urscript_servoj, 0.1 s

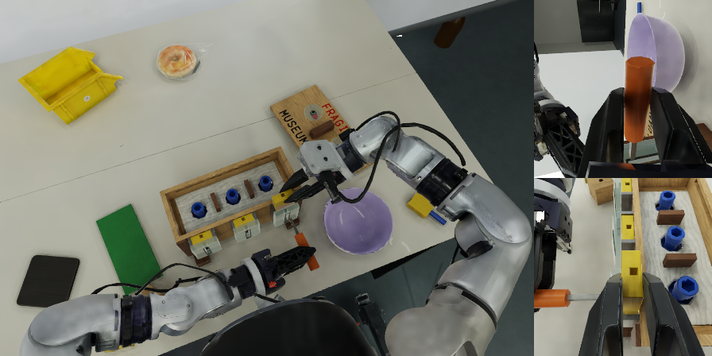R joints -58 -72 49 5 53 4 71, 276 -99 150, -5 86 -51, 100 6 0, 14. L joints -75 47 -104 -31 27 16 13, 182 -100 105, 9 -97 -24, -2 24 -97, 16. Camera 82 8 688, 40 -14 -91, -34 -94 0
servoj([-1.0117, -1.2554, 0.8500, 0.0921, 0.9181, 0.0781, 1.2467]) # right
rq_move(213) # right
servoj([-1.3067, 0.8201, -1.8093, -0.5449, 0.4790, 0.2726, 0.2276]) # left
rq_move(204) # left

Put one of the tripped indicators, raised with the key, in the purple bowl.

servoj([-1.0411, -1.2859, 0.8232, 0.0818, 0.9600, 0.1048, 1.2728]) # right
rq_move(255) # right
servoj([-1.2925, 0.8126, -1.8287, -0.5785, 0.5067, 0.3165, 0.2085]) # left
rq_move(255) # left
